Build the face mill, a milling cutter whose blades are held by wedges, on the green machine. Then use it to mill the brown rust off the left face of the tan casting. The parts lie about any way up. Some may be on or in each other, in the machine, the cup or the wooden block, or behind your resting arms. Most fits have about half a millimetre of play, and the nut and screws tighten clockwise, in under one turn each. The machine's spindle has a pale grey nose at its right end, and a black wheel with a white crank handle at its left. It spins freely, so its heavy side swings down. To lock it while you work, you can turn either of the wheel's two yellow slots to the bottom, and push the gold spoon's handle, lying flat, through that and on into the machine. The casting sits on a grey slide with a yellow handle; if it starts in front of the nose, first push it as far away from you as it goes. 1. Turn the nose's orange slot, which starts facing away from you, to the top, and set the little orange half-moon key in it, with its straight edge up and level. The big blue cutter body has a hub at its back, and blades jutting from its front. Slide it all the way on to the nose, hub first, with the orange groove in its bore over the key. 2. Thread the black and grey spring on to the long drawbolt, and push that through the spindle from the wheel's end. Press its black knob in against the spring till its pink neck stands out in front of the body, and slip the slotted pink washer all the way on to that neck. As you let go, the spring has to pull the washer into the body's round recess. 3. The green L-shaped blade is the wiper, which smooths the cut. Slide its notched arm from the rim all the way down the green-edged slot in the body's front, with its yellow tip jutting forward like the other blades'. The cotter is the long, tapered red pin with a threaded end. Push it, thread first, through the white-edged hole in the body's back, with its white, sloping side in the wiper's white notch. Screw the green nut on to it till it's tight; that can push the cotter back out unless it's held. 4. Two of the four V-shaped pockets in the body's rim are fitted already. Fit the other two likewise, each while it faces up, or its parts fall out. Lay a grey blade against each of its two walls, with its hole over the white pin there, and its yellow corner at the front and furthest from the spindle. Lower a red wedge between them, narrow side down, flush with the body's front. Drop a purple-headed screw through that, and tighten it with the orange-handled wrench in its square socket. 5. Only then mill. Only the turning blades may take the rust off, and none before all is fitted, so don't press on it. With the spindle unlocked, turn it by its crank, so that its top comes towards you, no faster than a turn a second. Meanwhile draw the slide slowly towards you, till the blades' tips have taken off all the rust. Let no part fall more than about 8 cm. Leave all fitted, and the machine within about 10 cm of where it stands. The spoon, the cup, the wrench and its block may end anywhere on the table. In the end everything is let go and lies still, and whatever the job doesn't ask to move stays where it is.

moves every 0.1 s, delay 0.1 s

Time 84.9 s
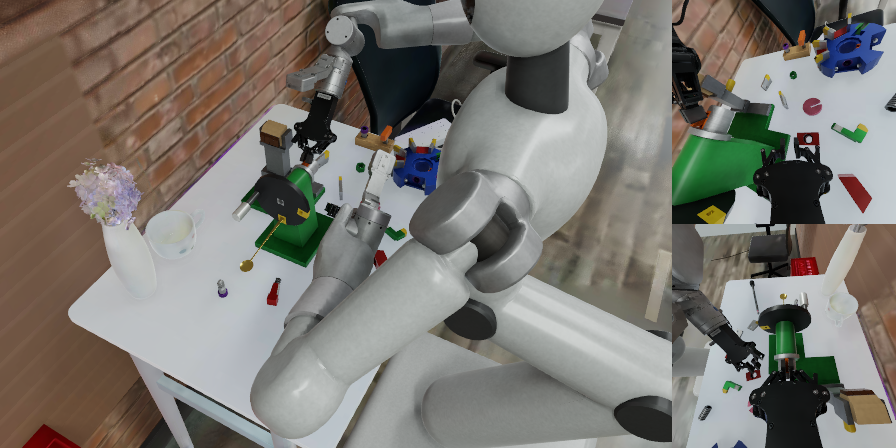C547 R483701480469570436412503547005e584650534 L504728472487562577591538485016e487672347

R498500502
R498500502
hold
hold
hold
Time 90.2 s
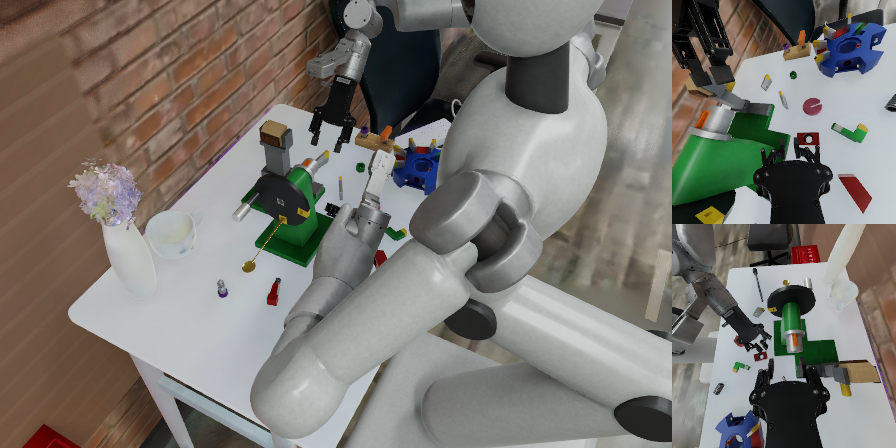C547 R495699490471576442412503548047e594642536 L503728472487562577591538485016e487672347

R520510508504501497500
R520511509504501497500
R528514510506501496500
R534516513508502495500
R521510508505501497500
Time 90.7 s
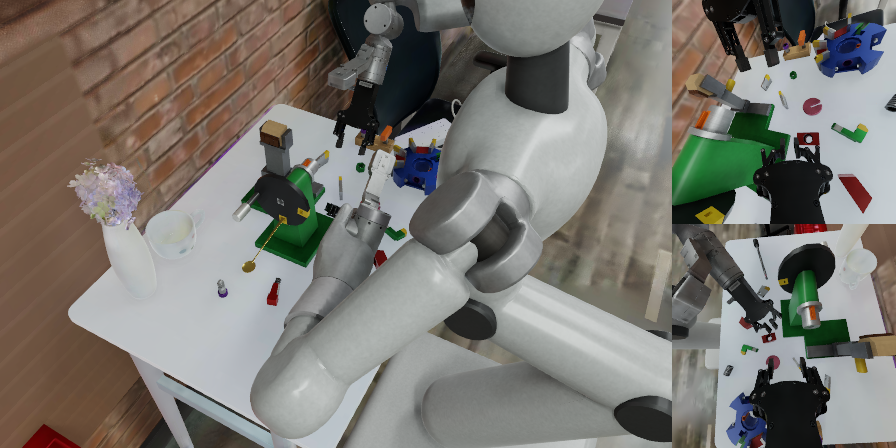C547 R510706496475584452413503550048e605638536 L503728472487562577591538485016e487672347

R521510508504501498500
R528513510506501497500
R534516512507502495500
R521510507504502497500
R521510507504501497500
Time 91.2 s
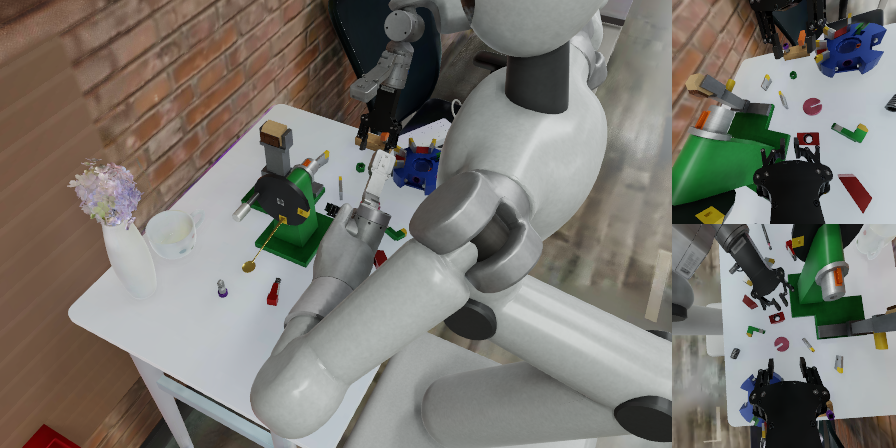C547 R521711500478589460415503552048e614634534 L503728472487562577591538485016e487672347

R528513510506501496500
R534516512507502495500
R521510508504502497500
R521510507504501497500
R528513510507501496500
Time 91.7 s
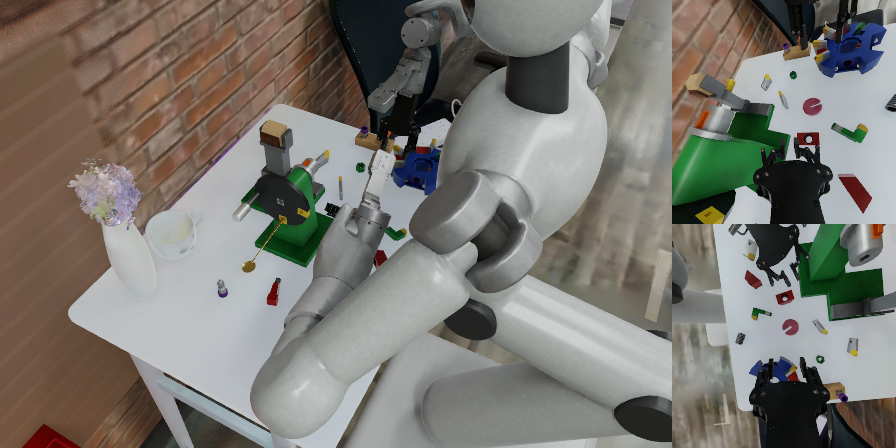C547 R533716505483593469415502553048e621631532 L503728472487562577591538485016e487672347

R534515512507502495500
R521509507504501497500
R521509507504501497500
R525511508505501497500
R526512508505502497500
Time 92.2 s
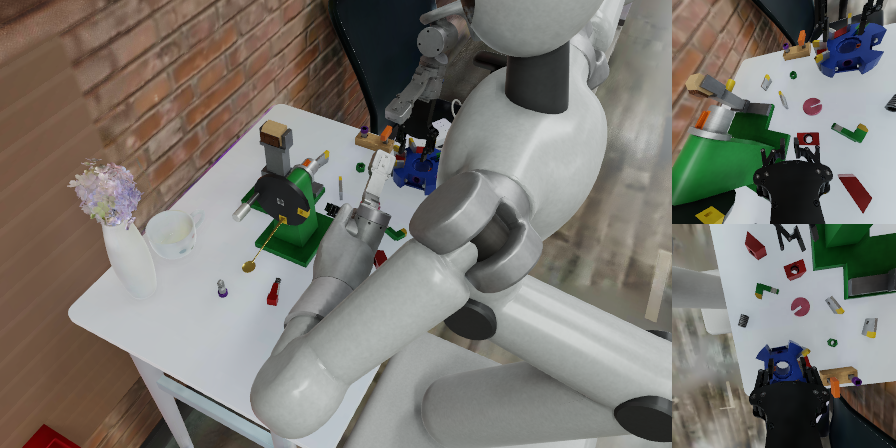C547 R546722509488597478416502555048e627627529 L503728472487562577591538485016e487672347

R521509506504501497500
R515506504503501498500
R512505503502501498500
R512505503502501498500
R511505503502500498500
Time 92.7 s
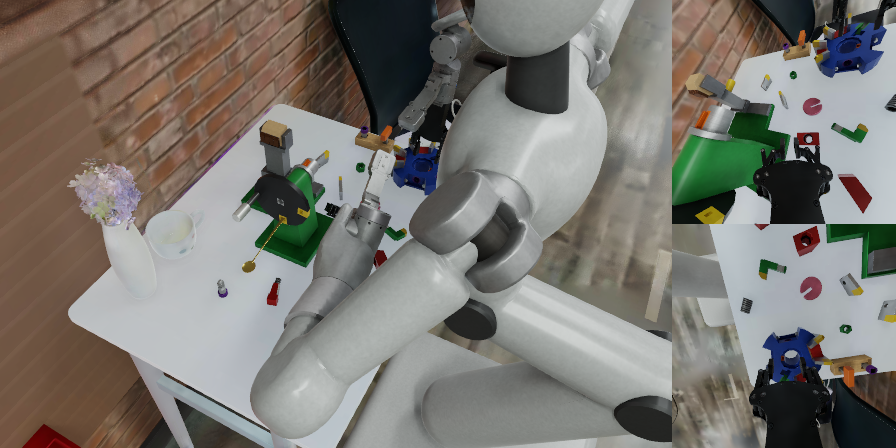C547 R553725512490598484417501556048e631624527 L503728472487562577591538485016e487672347

R509504503
R508504502502501499500
R508504502
R508503501
R507503502501500499500
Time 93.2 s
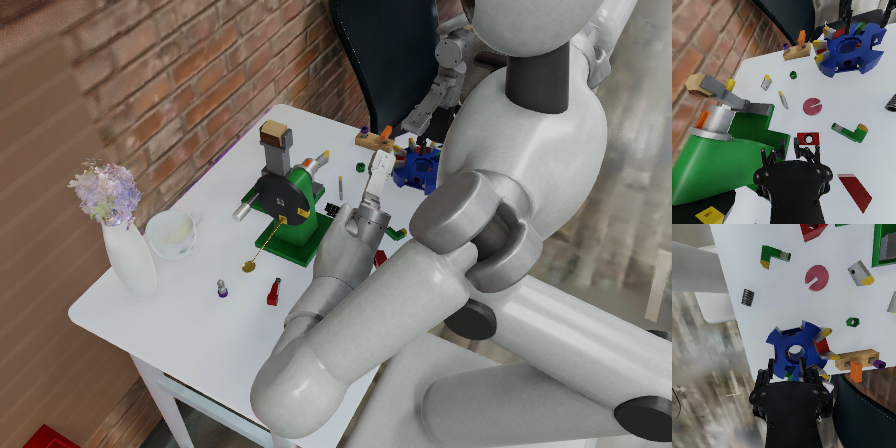C547 R556726513492599486418501557048e632623526 L503728472487562577591538485016e487672347

R505502502
R503502500
R502501500
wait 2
R501510498
R501517497501500499500
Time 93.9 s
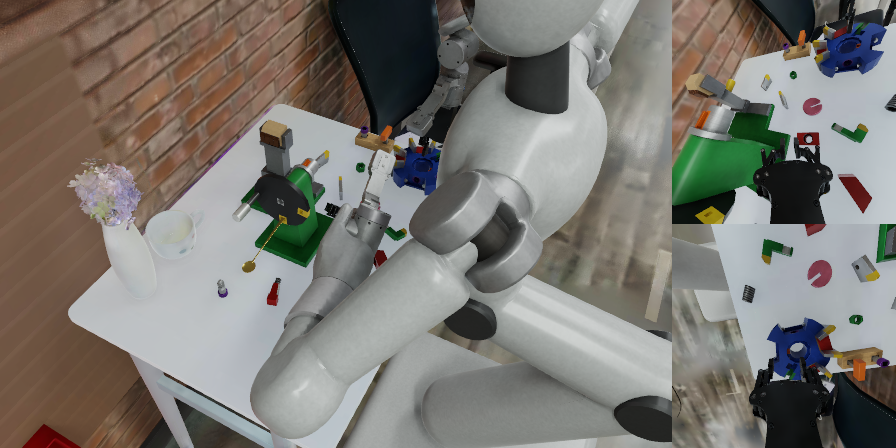C547 R557727513492599487418501557048e633623526 L503728472487562577591538485016e487672347

R501518497
R500514497
R500512498
R500510499
R500508500
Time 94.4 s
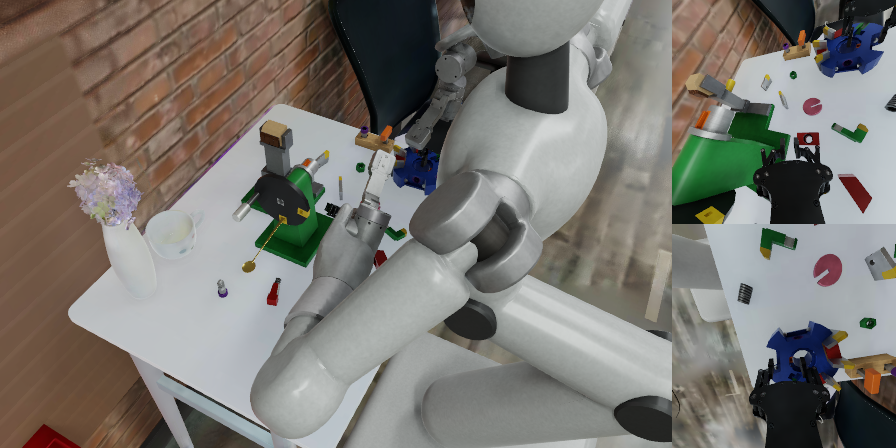C547 R557734512493599487417501556048e630626528 L503728472487562577591538485016e487672347

R500507500
R500507500
R500507500
R500507500
R500504500501500500460
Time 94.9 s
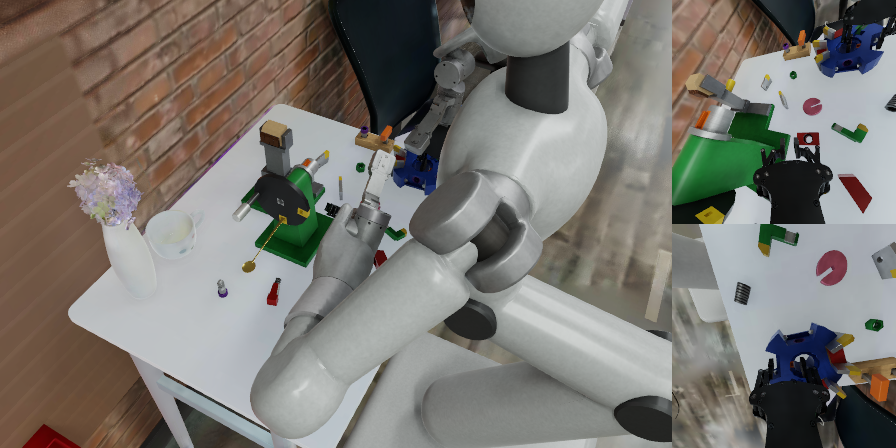C547 R557738512493599487417501556048e628627529 L503728472487562577591538485016e487672347

R500502500501500500460
R500501500500500500464
R500501499500500500474
R500501499500500500474
R500501499500500500474
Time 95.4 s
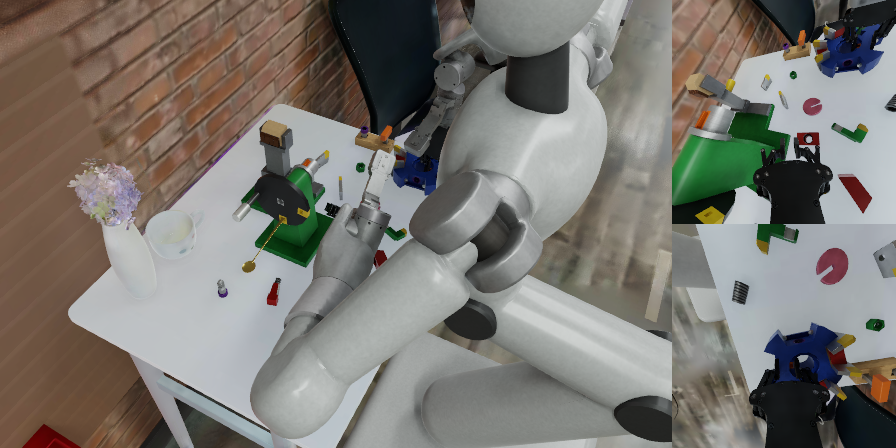C547 R557738512493599488418500557026e628627529 L503728472487562577591538485016e487672347

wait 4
R500495499
R500489499499500500490
R498478500
R496472502
R496481503
R497493503
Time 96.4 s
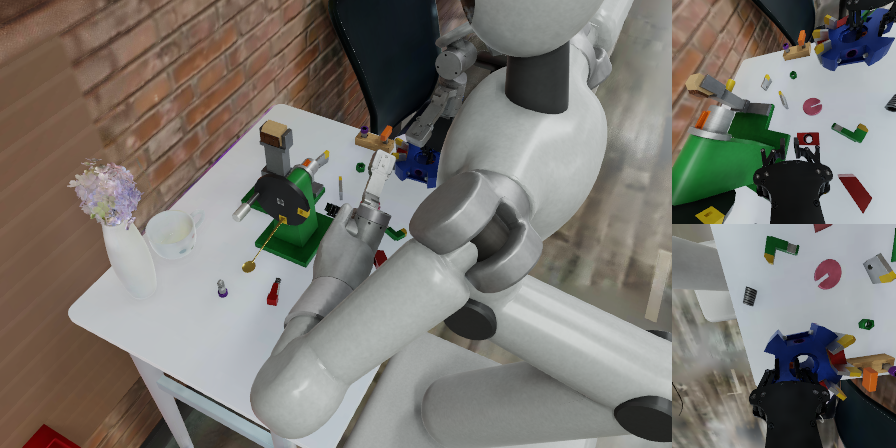C547 R557731511493599487417502556026e631625527 L503728472487562577591538485016e487672347

R499498501
R499498501
R499499501
R498499501
hold
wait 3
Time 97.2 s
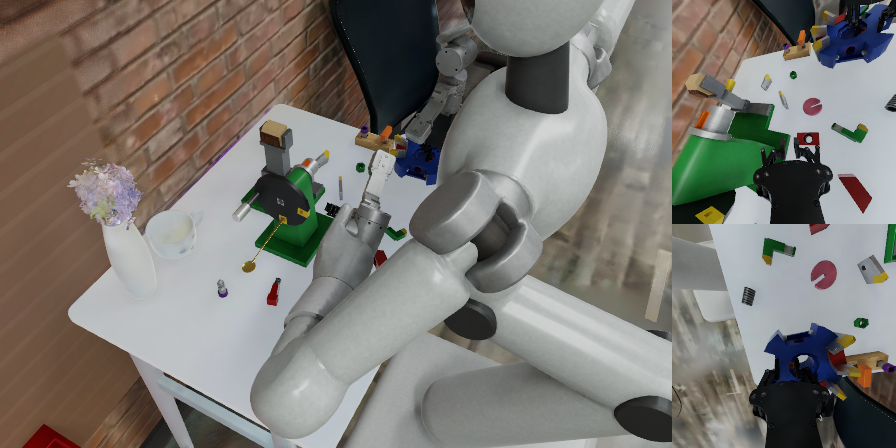C547 R557730512493599488418501557026e631625527 L503728472487562577591538485016e487672347

R495498499496503499490
R490495497492506498490
R482493498489508497490
R478492497487510497490
R476492498486510497490
R477491498486510496490
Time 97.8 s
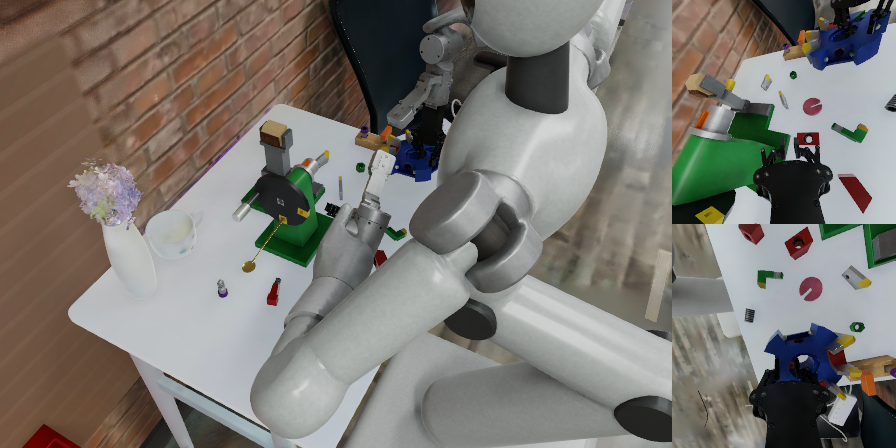C547 R549726509495594467428520566026e625629530 L503728472487562577591538485016e487672347

R477491497486510496490
R477491496486510497490
R477492496486511497490
R477492497485511496490
R478492496485510496490
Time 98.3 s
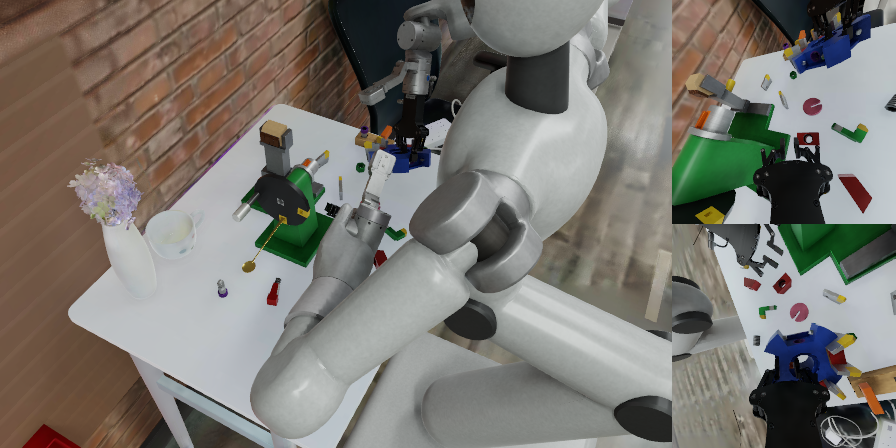C547 R539721507493584446442540571026e617634533 L503728472487562577591538485016e487672347

R477492496485510496490
R478491495485510496490
R478492495485511496490
R479492495485511496490
R479492495485510496490
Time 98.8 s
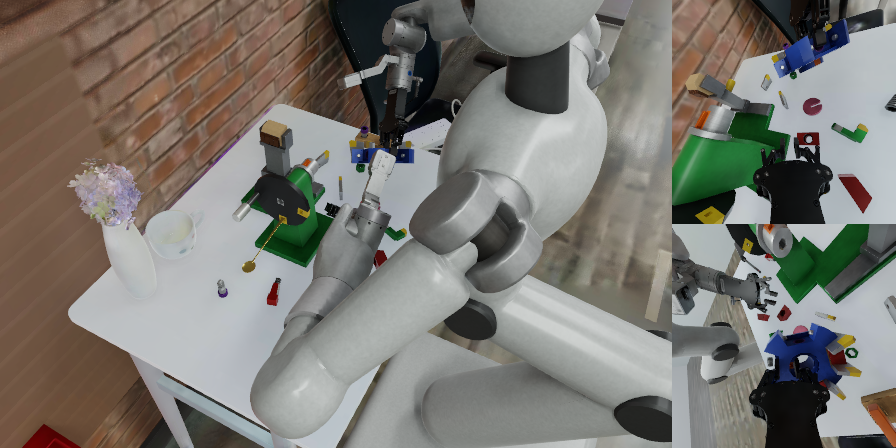C547 R527716504485565426461565565026e608640535 L503728472487562577591538485016e487672347

R479491495485510496490
R479491494485510496490
R479492494485511496490
R479492494484511496490
R479492495484510496490
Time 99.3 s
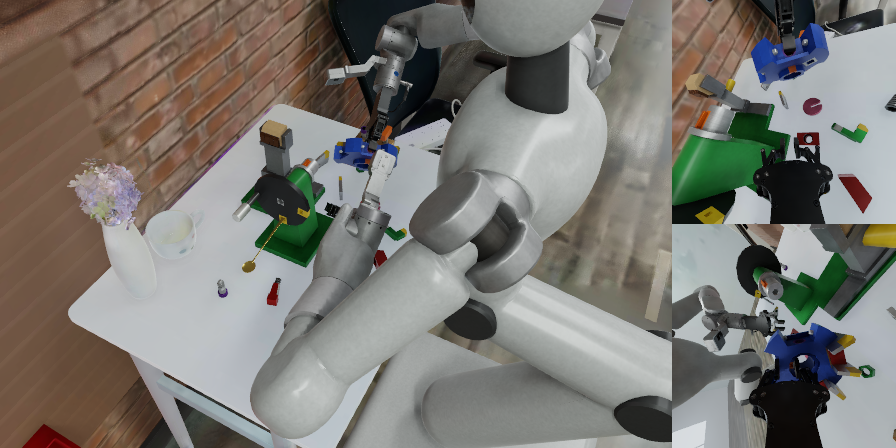C547 R515711502472545415478583551026e602646535 L503728472487562577591538485016e487672347

R479492495484510496490
R479491494485510496490
R479492494485510496490
R479492494484510496490
R480493495485511496490e493507498
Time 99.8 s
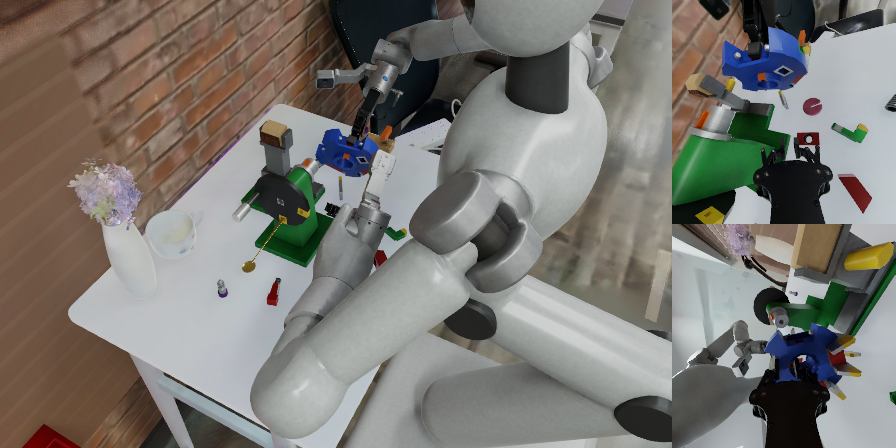C547 R505706500460525412490595531026e598651534 L503728472487562577591538485016e487672347

R480492495485511496490e495506498
R481492495486509496490
R488495496491505498490
R490497496493504498490
R488495497491506498490
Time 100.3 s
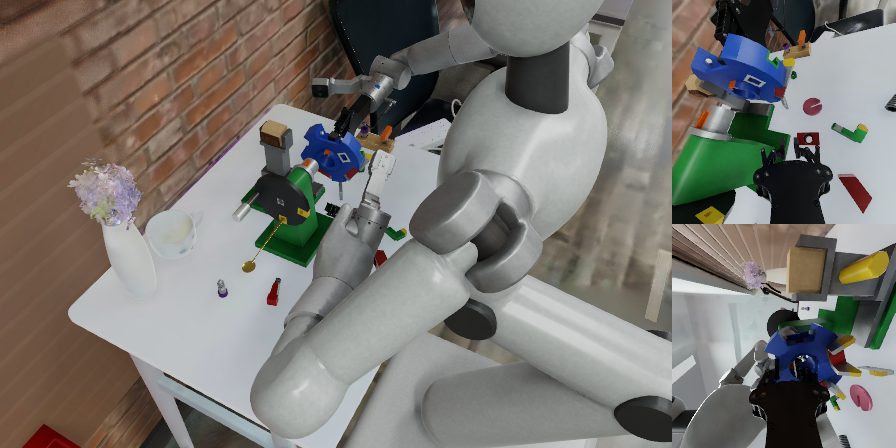C547 R496702498447509416500599511026e596655533 L503728472487562577591538485016e487672347

R489495495491505499490
R492497495493504499490
R495497497496503499490
R497498496
R497497495
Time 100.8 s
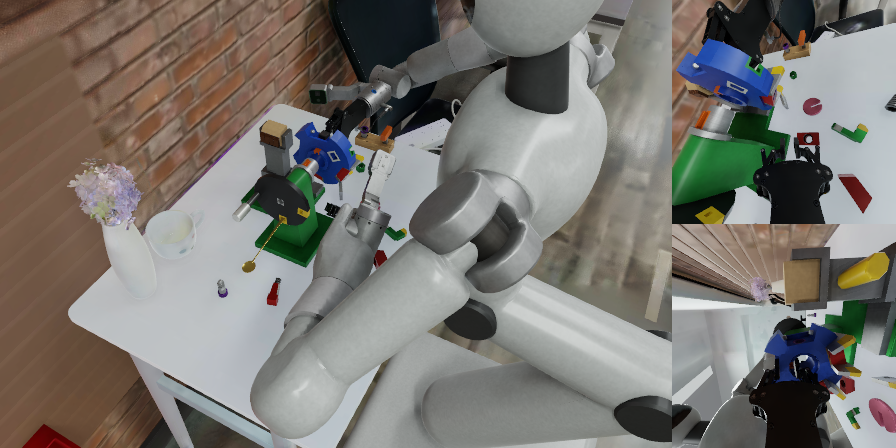C547 R492701497441502419503600500026e595657532 L503728472487562577591538485016e487672347

R496497494e496496502
R496497494498500501490e495496502
R496497495
R496496497
R498498498
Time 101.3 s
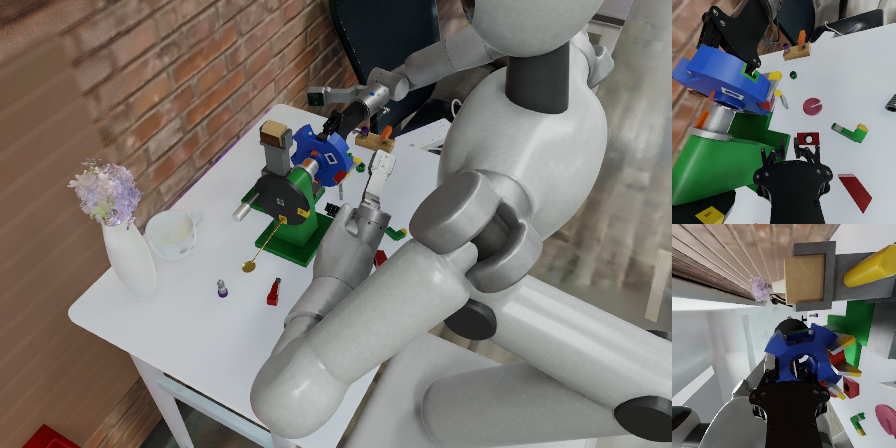C547 R490701495441501419503600499026e594656532 L503728472487562577591538485016e487672347

R499498499
R499498499
R499498499
hold
hold
hold
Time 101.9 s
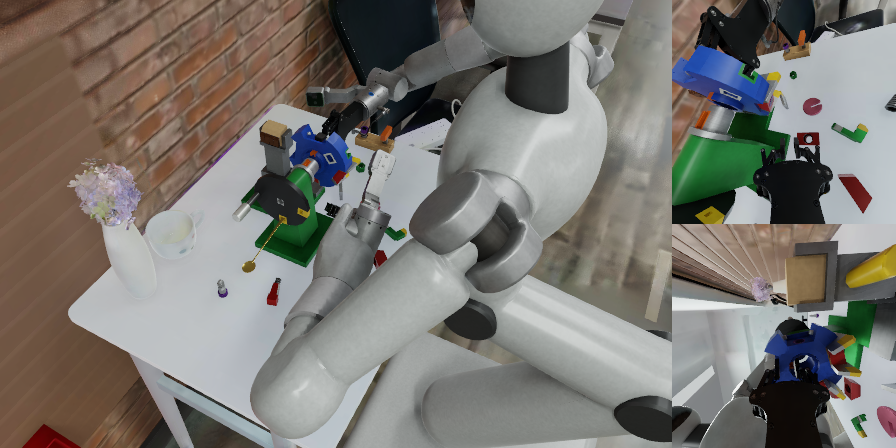C547 R490700494441500419502600499026e594656532 L503728472487562577591538485016e487672347

hold
R500499499
R499499498501499500490
R499500497
R498500496
R498500496
R499500496
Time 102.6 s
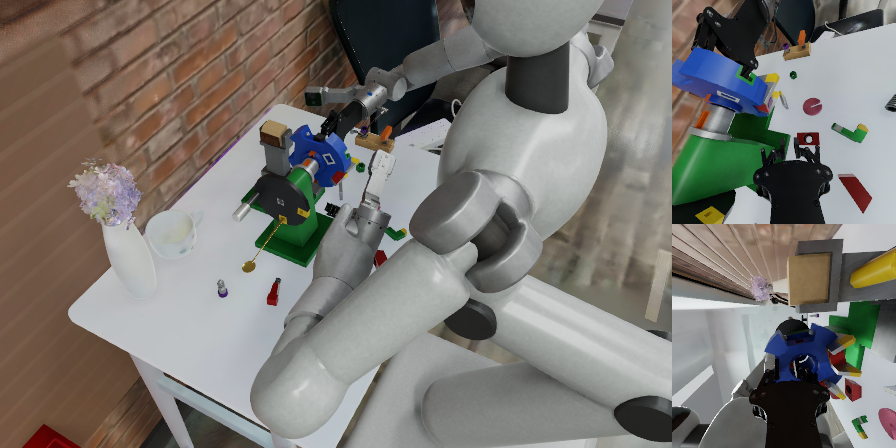C547 R489700493441501419502600500026e593656532 L503728472487562577591538485016e487672347

R498500496
R497500494
R498500495
R498500496e496496502
R498500496e495495502
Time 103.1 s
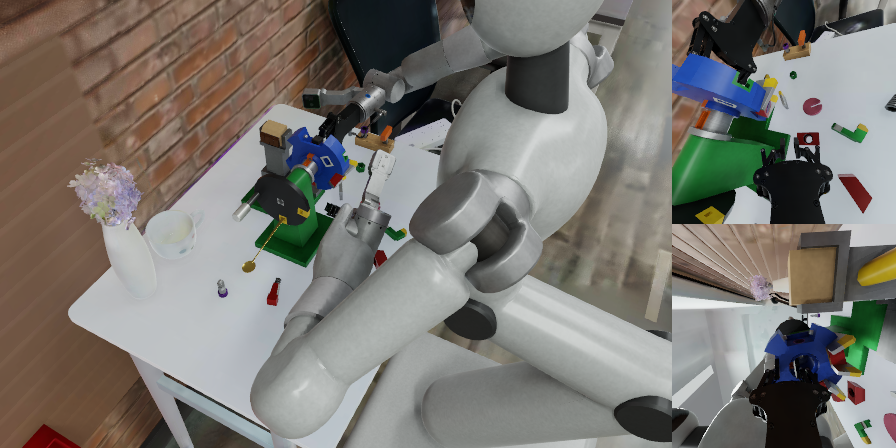C547 R488700491441501419502600499026e593656532 L503728472487562577591538485016e487672347

R498499496
R499500497
R498500496
R497500494
R497500494
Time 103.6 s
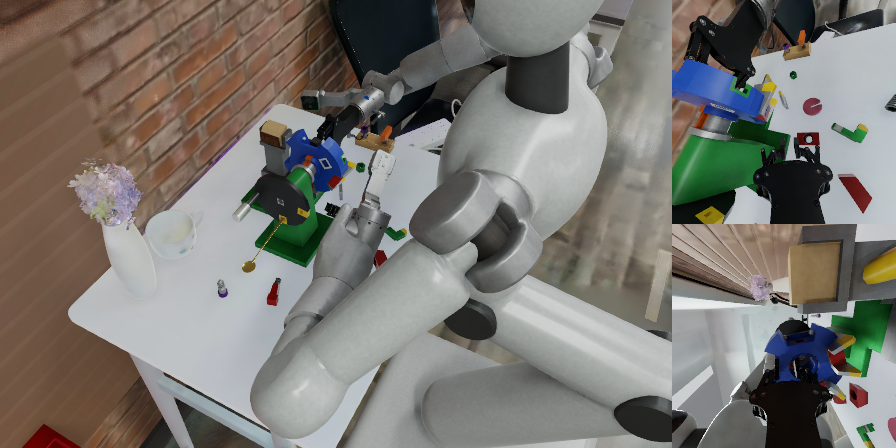C547 R487700490441501419502600500026e592655532 L503728472487562577591538485016e487672347

R498500495
R499500497
hold
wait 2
R500500499500500500514
R500500499500500500510
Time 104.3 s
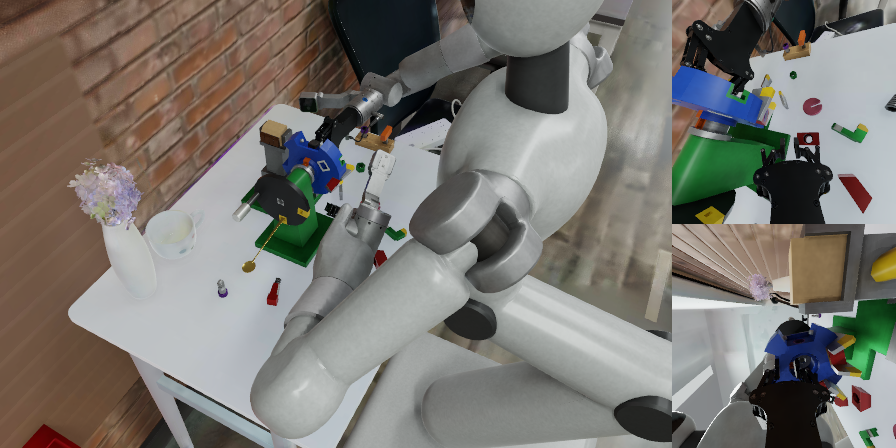C547 R487700488442501419502600500026e591655532 L503728472487562577591538485016e487672347

R500500500500500500509
R501503500
R501503500
R500502501
R504502507
R507502513
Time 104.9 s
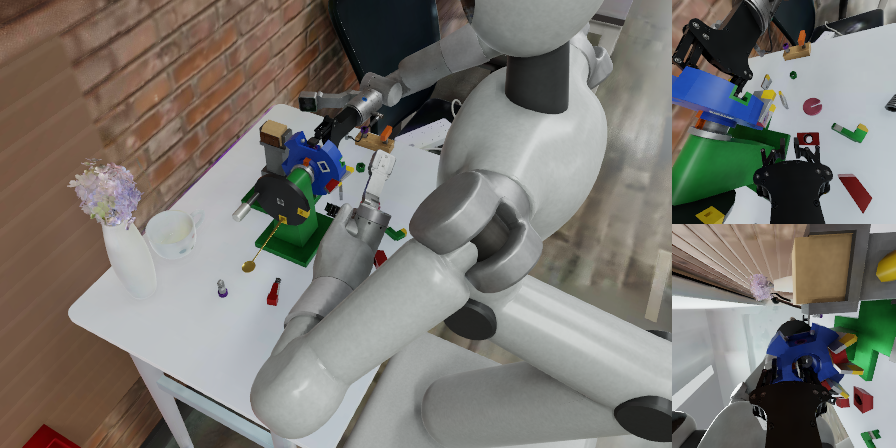C547 R487699488442500419502600499036e591655532 L503728472487562577591538485016e487672347

R505501511
R502506509500500500519
R501509508500500500519
R500508506500500499513
R499507503
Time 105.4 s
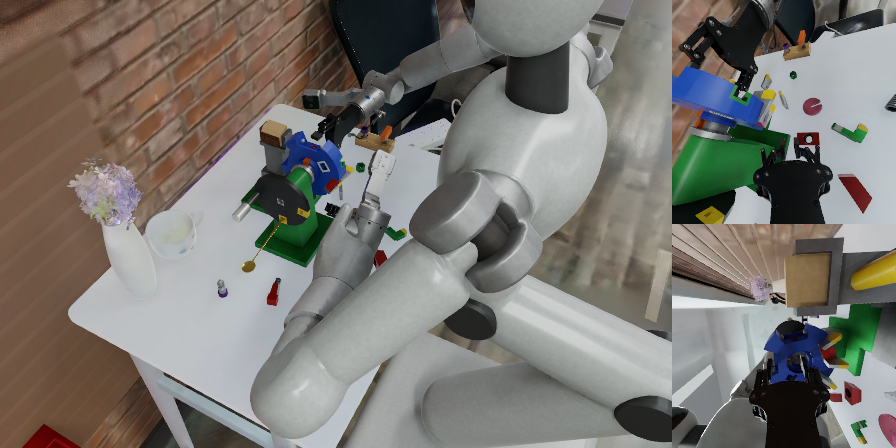C547 R488702493442501419502600500054e591656532 L503728472487562577591538485016e487672347

R498507502
R498507501
R499507500
R499507500
R499507501
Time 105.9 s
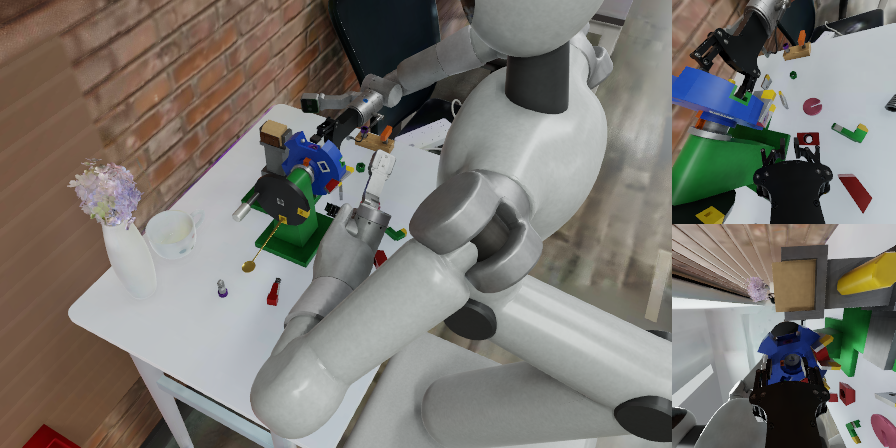C547 R487705493442501419502600500055e589657531 L503728472487562577591538485016e487672347

R499505501
R500502501
hold
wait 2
R500502499501500502500
R499502497502500504500
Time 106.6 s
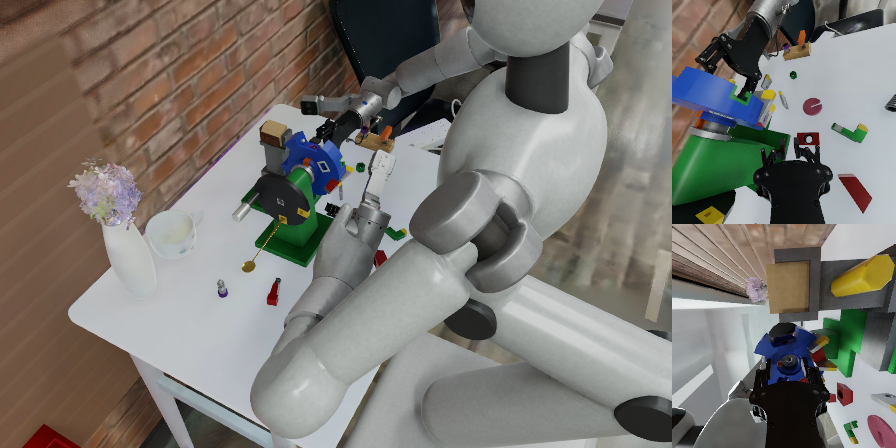C547 R487706494442501419501600500055e588658531 L503728472487562577591538485016e487672347

R498502495501500504500
R497501494501500503500
R498501496
R498499496
R497499494
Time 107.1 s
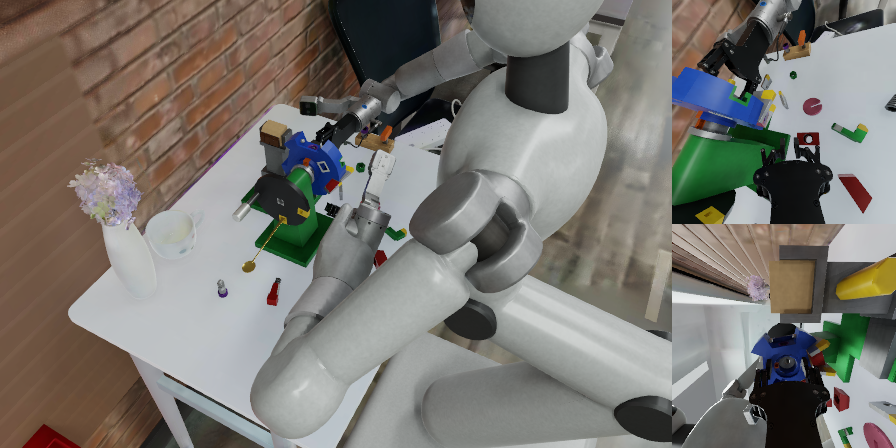C547 R486707492442500419497600502055e587659530 L503728472487562577591538485016e487672347

R497499493
R497499492
R497499493
R498499493
R499499495
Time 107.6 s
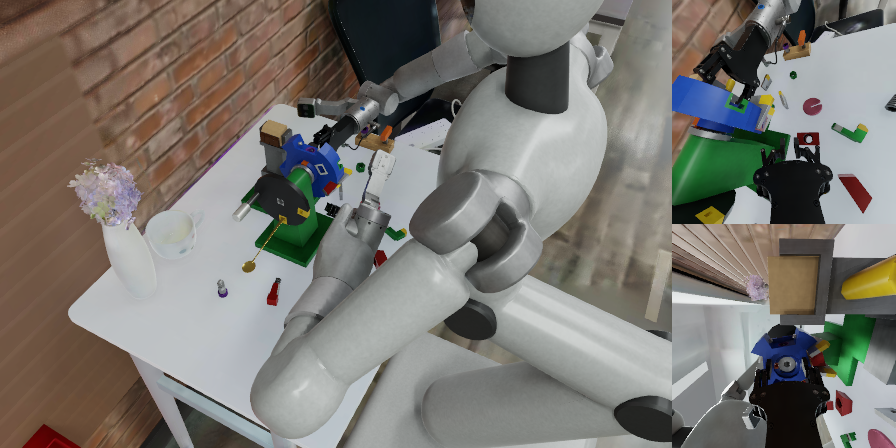C547 R485707490442500419497600502055e587660530 L503728472487562577591538485016e487672347

R499499497
R499499498
R500499498
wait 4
R505500505
R510500512
R508501512
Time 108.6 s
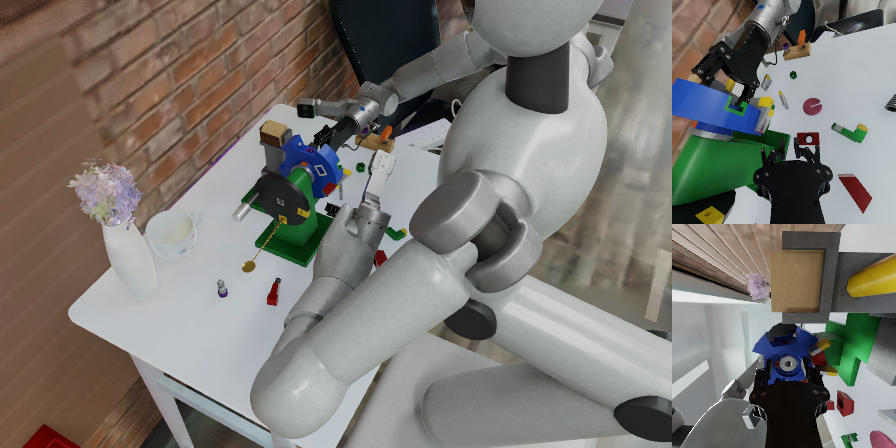C547 R487706490443499418496600502055e587659530 L503728472487562577591538485016e487672347

R506502513
R507501513
R508501514
R506501512
R505501510
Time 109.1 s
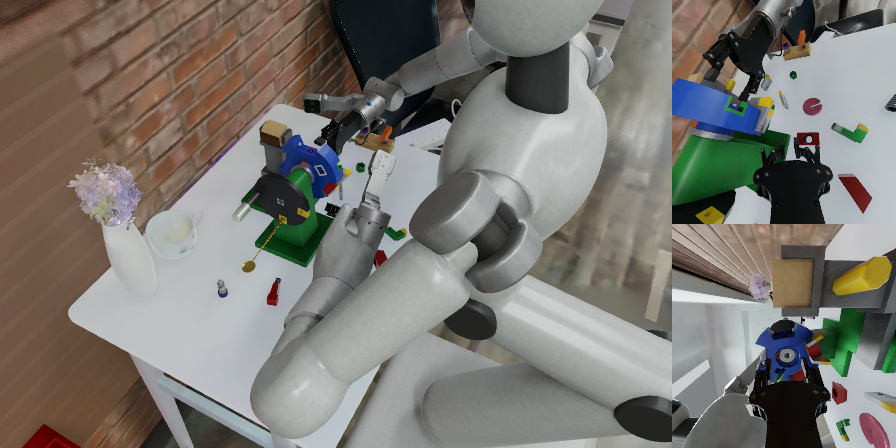C547 R489707495442499418496600502055e588659531 L503728472487562577591538485016e487672347

R504500509
R504500509
R504501509e505503499
R505501509e505503499
R503501507
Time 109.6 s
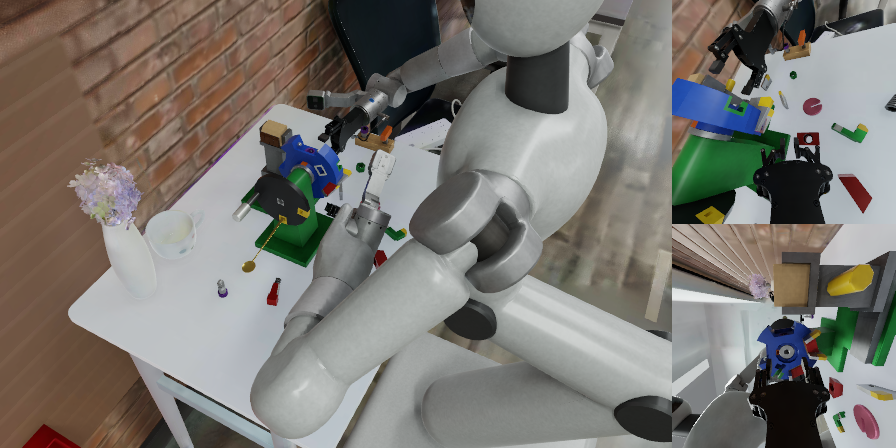C547 R492707498442499418496600502055e589659531 L503728472487562577591538485016e487672347

R502501504
R501500503
R501500503
R501500502
R501500502
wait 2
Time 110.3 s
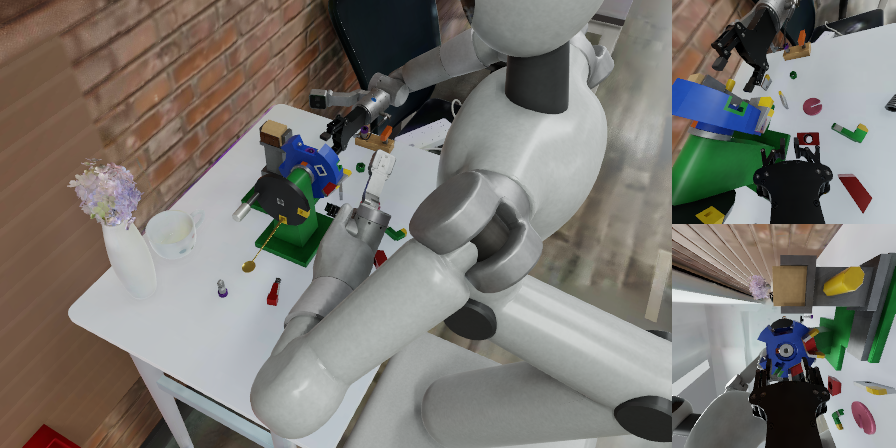C547 R492707499442500419496600502055e591658531 L503728472487562577591538485016e487672346

hold
R511501502504498500490 L502491489
R522502503508495501490 L503483478
R528501505510495501492 L496481472500497495500
R528501504510495501500 L489484470499495492500
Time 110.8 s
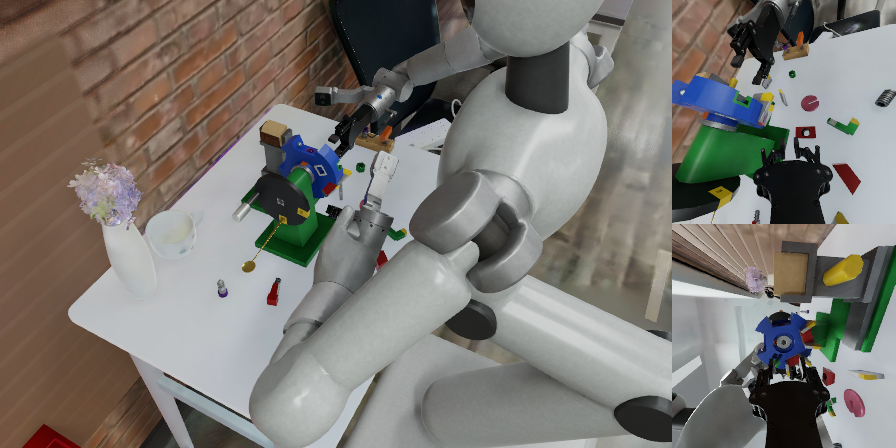C547 R499708499446507416496599511045e594655532 L504724464488563576593535486016e488668340

R530502504511494501500 L486484469498494492500
R518500503507496501500 L492489481499496496500
R517500503507496501500 L489491482499496495500
R523502501509494500500 L486490475498494491500
R526501503510494500500 L480488471498492491500e512479471
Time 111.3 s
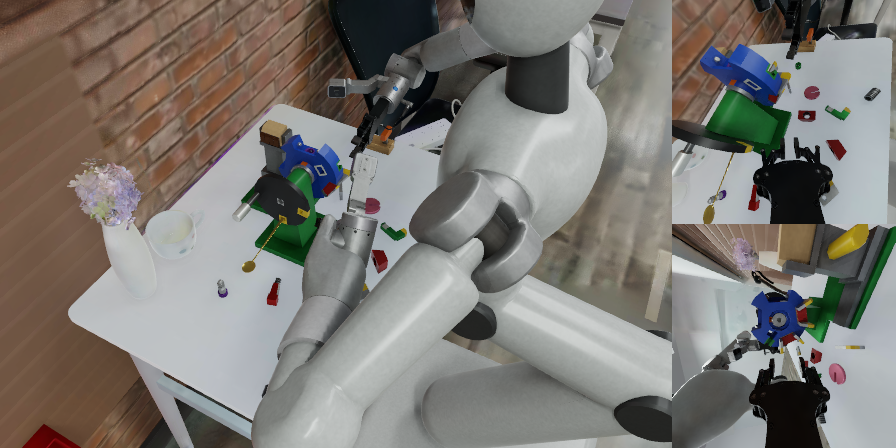C547 R510709500454519413493597524044e601649534 L498720453489567573597523493016e490660328

R523502502511493500500 L480487472499492491500e513479472
R520503501511493499500 L481489471498492490500
R518502501510493499500 L481490471498493491500
R517502500510493499500 L481488472498493491500
R516502499510493498500 L480488471498492491500
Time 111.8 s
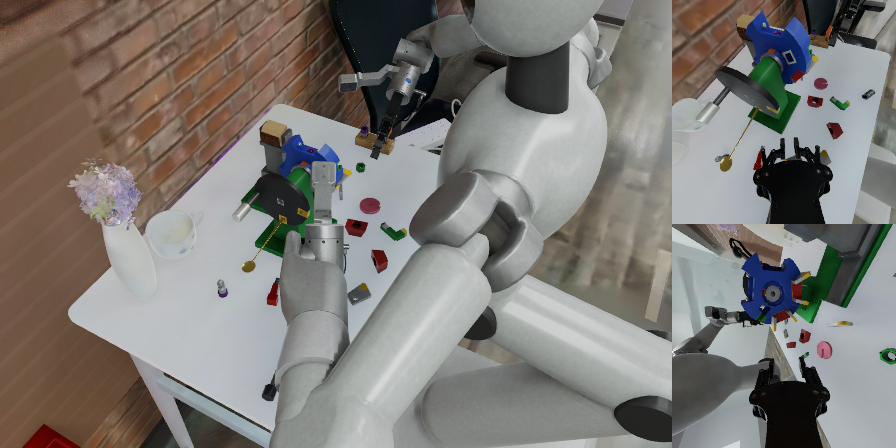C547 R523711501467538414491590543044e607642535 L488714436493573568600502507016e496647315

R515502499510493498500 L480488473498492492500
R516503499512492497500 L480490473498493492500
R518504498514490496500 L479491473498493492500
R516504497514489496500 L484495483498495496500
R514504496514489496500 L492498494
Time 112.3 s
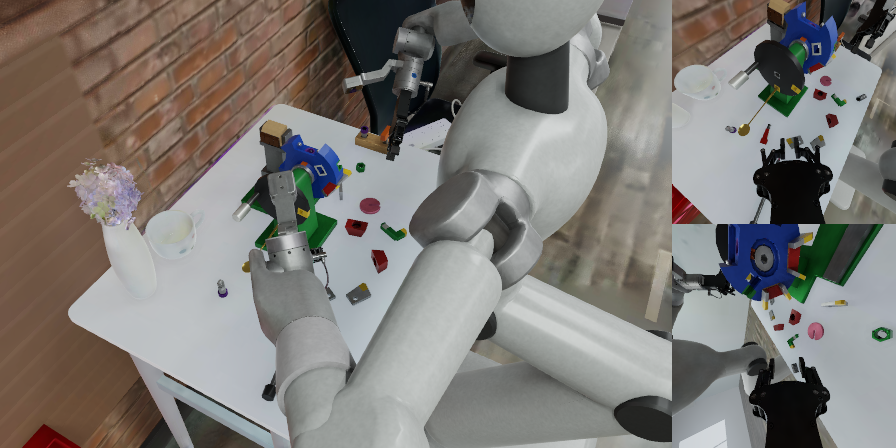C547 R532714500484559420488579560044e611638535 L480710424496575565598488519016e501636308

R514504496514489496500 L497499500
R513504496514489496500 L497500500
R513504495515489495500 L497500500
R513504494515489495500 L498500500
R512505493514489496500
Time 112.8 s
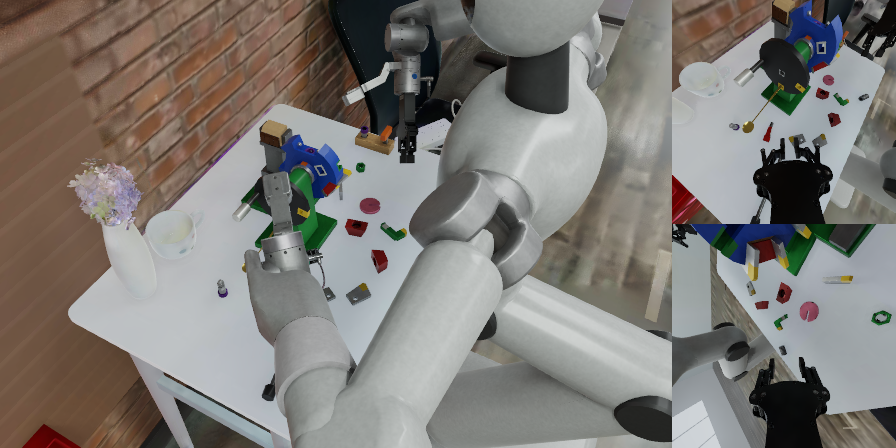C547 R540717498505578438482562577044e609634536 L480710424496576565597488519016e501636308

R511506492514489496500
R511506491514488496500
R508502495516488498500
R504501495517488500500
R505503493517488500500
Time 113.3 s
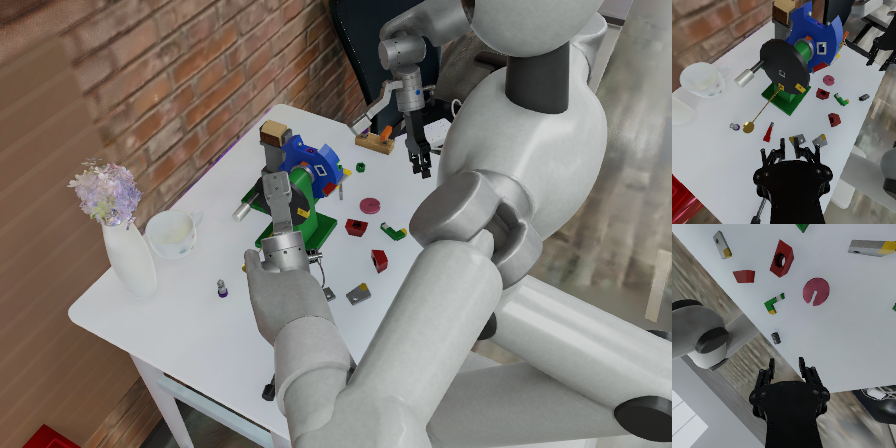C547 R547722493521590463472542586044e600626537 L480710424496576565598489519016e501636308

R506505489517488500500
R508508486517488500500
R509511480517488501500
R509512476515489501500
R507508484509493501500e461490492
